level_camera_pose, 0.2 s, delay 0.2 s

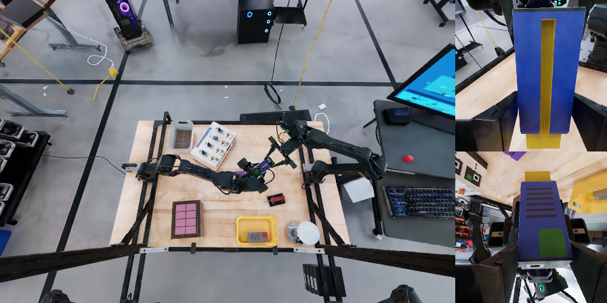R 201 827 310, -75 44 -49, 61 16 -78, 44. L 170 879 297, 69 39 61, 61 15 -78, 45. Camera 1054, 0 91 40, 100 0 0
R550707327425544451561516422044 L542720324569539561561515422045

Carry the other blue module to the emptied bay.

R550707328425545451561516422030 L543720324569539561561515422058
